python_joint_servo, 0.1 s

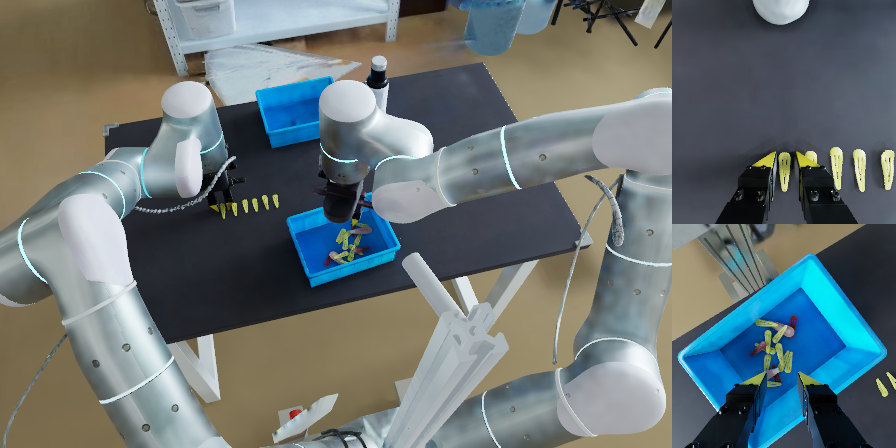R joints 38 -47 -5 114 -39 34 -80, 515 -35 99, 0 -1 -100, 53 85 -1, 33. L joints -15 -54 29 80 26 38 -12, 680 247 13, 0 0 -100, -4 -100 0, 19. Camera -108 146 1091, 52 -13 -85, -25 -97 0
right.servo_j([0.666, -0.816, -0.094, 1.983, -0.683, 0.587, -1.401])
right.gripper.move(0.033)
left.servo_j([-0.268, -0.939, 0.509, 1.396, 0.461, 0.660, -0.215])
left.gripper.move(0.019)

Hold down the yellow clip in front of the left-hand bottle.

right.servo_j([0.629, -0.809, -0.063, 1.979, -0.710, 0.577, -1.580])
right.gripper.move(0.034)
left.servo_j([-0.267, -0.940, 0.511, 1.396, 0.462, 0.657, -0.213])
